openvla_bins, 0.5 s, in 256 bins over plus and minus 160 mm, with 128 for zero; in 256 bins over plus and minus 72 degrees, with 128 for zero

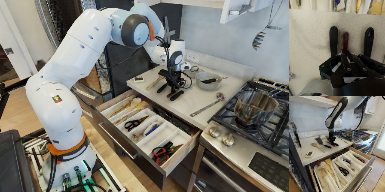R 200 -37 1105, 3 80 60, -73 -39 56, 18. Camera 652, -3 -80 -60

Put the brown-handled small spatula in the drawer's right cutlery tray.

82 158 60 128 129 129 0
